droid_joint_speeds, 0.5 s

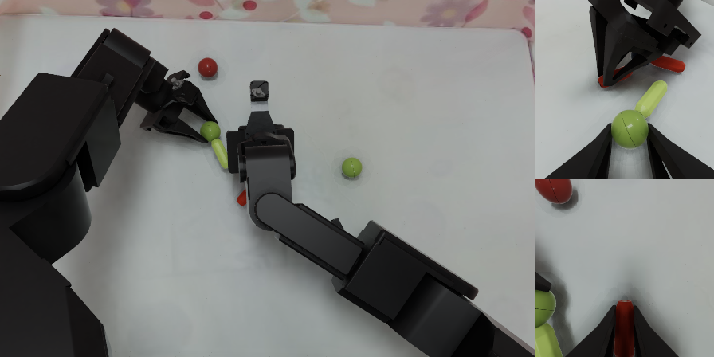R joints -26 -5 54 -77 -9 -54 68, 457 43 21, 54 0 -84, 0 -100 0, 16. L joints 64 -15 -95 30 -30 -60 80, 473 126 28, -41 -73 -55, -87 49 0, 33. Camera 201 100 790, 23 -9 -97, -8 -99 7

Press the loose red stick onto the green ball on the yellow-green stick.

[-0.13, 0.31, 0.09, -0.20, -0.44, 0.65, -0.08, 0.99, -0.01, 0.03, -0.03, -0.09, -0.03, 0.05, 0.13, 0.77]
